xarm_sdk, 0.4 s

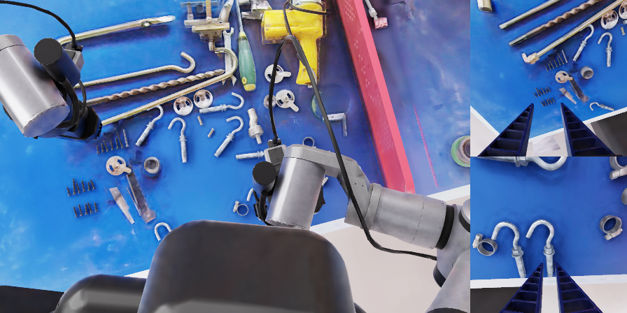R 208 -110 23, 0 -1 -100, 32 -95 1, 19. L 300 275 170, 0 0 -100, -9 -100 0, 40. Camera 134 -13 1162, 15 1 -99, 8 -100 0
right.set_servo_cartesian([208.4, -110.3, 22.7, 179.7, 0.4, 18.9])
right.set_gripper_position(156)
left.set_servo_cartesian([300.0, 275.1, 170.4, 180.0, -0.1, -5.1])
left.set_gripper_position(332)

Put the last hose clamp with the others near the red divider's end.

right.set_servo_cartesian([210.5, -70.6, 58.3, 180.2, 0.3, 4.5])
right.set_gripper_position(382)
left.set_servo_cartesian([300.0, 275.0, 170.3, 180.0, -0.1, -5.0])
left.set_gripper_position(329)
